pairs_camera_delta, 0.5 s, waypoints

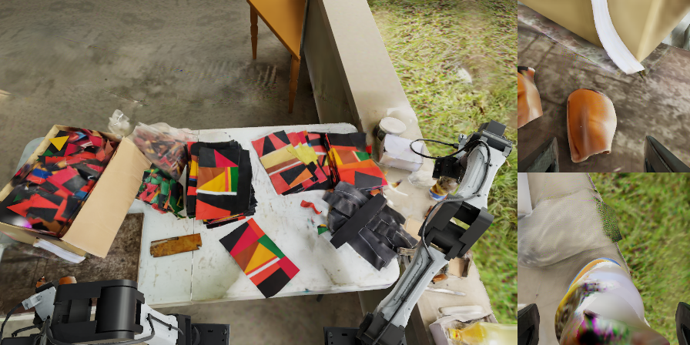R 585 23 1019, 13 35 93, 93 27 -24, 87. L -506 322 880, -34 -40 85, 90 -39 17, 54. Camera 970, 0 -56 -83

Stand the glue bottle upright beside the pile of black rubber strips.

R: position x=+2 y=+12 z=+16 rotation rx=-1.2 ry=-0.2 rz=+0.8 grip=+1 | L: position x=-8 y=-11 z=-16 rotation rx=+0.7 ry=-3.0 rz=+3.2 grip=+1
